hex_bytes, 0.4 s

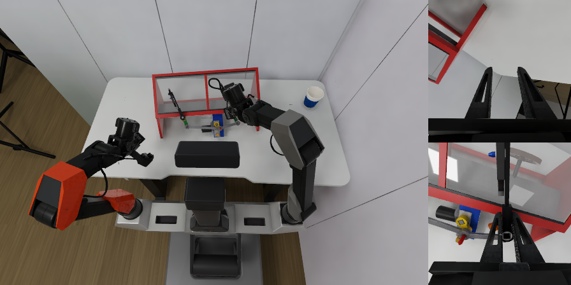R 70 745 573, -14 71 69, 92 -16 35, 12. L -324 765 441, 1 78 62, -71 44 -54, 33. Camera 892, -1 87 48, 100 2 0

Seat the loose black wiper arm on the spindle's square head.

8377F47598008077FBFFF800800800800800800AE2
